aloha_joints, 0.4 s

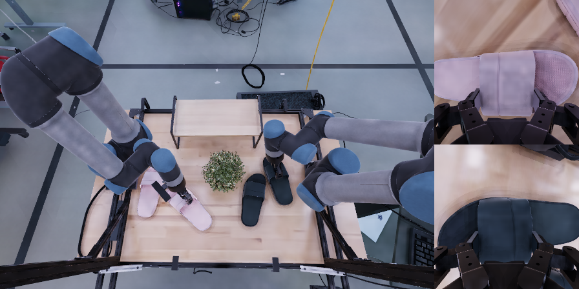R joints -224 -107 153 -117 -89 124, 23 -247 56, -24 -21 -95, -95 -15 28, 64. L joints -221 -95 159 -170 -97 95, -103 165 57, -26 -13 -96, 67 69 -28, 66. Camera -299 4 1038, 42 2 -91, 1 -100 -1
[-3.861, -1.654, 2.777, -2.966, -1.685, 1.658, 0.78, -3.906, -1.861, 2.662, -2.045, -1.556, 2.156, 0.76]

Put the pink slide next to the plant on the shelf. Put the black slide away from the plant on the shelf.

[-3.639, -2.012, 2.589, -2.356, -1.759, 2.011, 0.31, -3.843, -2.045, 2.440, -1.681, -1.565, 2.323, 0.29]
